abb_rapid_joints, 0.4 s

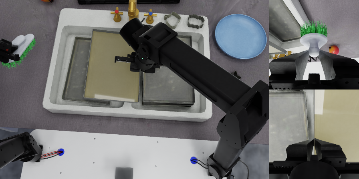R joints 42 107 92 -63 3 44, 292 -33 116, 16 12 -98, -2 99 12, 2. L joints 22 71 74 -66 23 36, 287 346 218, 52 -20 -83, 34 94 -2, 23. Camera -14 -32 816, 31 2 -95, 7 -100 1
T_ROB_R: MoveAbsJ [41.5,106.6,91.8,-62.5,3.3,43.8], vmax, fine, tool0;
T_ROB_R: g_MoveTo 1.8;
T_ROB_L: MoveAbsJ [22.1,70.8,74.0,-65.9,23.3,35.6], vmax, fine, tool0;
T_ROB_L: g_MoveTo 23.0;

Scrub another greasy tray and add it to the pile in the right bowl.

T_ROB_R: MoveAbsJ [40.7,106.7,92.0,-63.1,3.6,43.5], vmax, fine, tool0;
T_ROB_R: g_MoveTo 0.0;
T_ROB_L: MoveAbsJ [22.1,70.8,74.0,-65.9,23.4,35.6], vmax, fine, tool0;
T_ROB_L: g_MoveTo 0.0;
